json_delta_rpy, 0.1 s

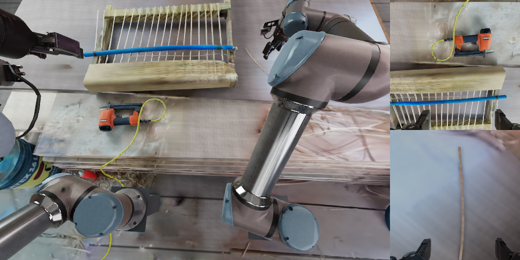R 776 -353 143, 0 0 -100, -63 78 0, 88. L 376 341 540, 50 0 -87, -1 100 0, 88. Camera 75 -2 866, 34 4 -94, 5 -100 -2

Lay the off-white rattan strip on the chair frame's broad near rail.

{"right": {"position": {"x": -2.4, "y": -0.1, "z": -24.9}, "rotation": {"roll": 0.0, "pitch": 0.0, "yaw": -0.4}}}
